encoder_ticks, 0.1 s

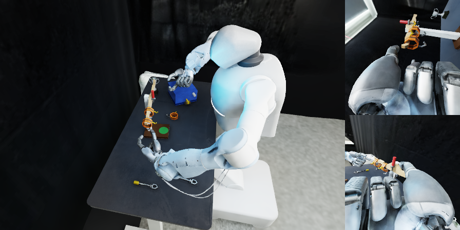R joints 91 -66 1 130 84 -35 5, 418 -39 331, 64 74 22, 24 -46 85, 32, tips -54 -72 198, -50 -111 198, -27 -76 98, -7 -80 92, 11 -87 83. L joints 83 -67 -22 79 1 27 21, 494 263 214, 15 -97 22, 70 -5 -71, 63, tips -56 61 200, -56 135 200, -22 76 100, -3 78 94, 16 85 83. Camera 309 932 973, 7 -74 -67, -100 -10 0
3085,1298,2059,3532,3005,1650,2105,32,-54,-72,198,-50,-111,198,-27,-76,98,-7,-80,92,11,-87,83,2996,1281,1801,2945,2062,2359,2283,63,-56,61,200,-56,135,200,-22,76,100,-3,78,94,16,85,83

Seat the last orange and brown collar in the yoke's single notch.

3078,1294,2070,3536,3020,1640,2104,34,-54,-73,198,-50,-111,198,-27,-76,98,-7,-80,92,11,-87,83,2996,1281,1801,2945,2062,2359,2283,66,-56,61,200,-56,135,200,-22,76,100,-3,78,94,16,85,83
